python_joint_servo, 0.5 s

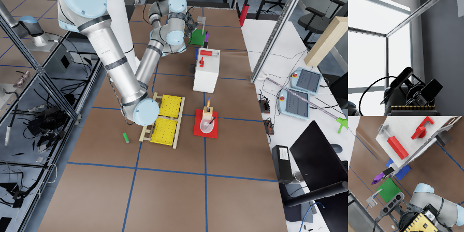R joints 52 -59 125 -69 136 -229, 402 -96 451, 7 69 -72, -68 -49 -54, 8. L joints -24 -141 -65 -231 -84 -110, 396 -60 426, 18 -82 55, -2 55 83, 58. Camera 422 -1125 1014, -3 57 -82, 100 8 1
right.servo_j([0.899, -1.030, 2.181, -1.196, 2.380, -4.000])
right.gripper.move(0.008)
left.servo_j([-0.424, -2.460, -1.133, -4.037, -1.467, -1.923])
left.gripper.move(0.058)

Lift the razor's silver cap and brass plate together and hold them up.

right.gripper.move(0.022)
left.gripper.move(0.018)
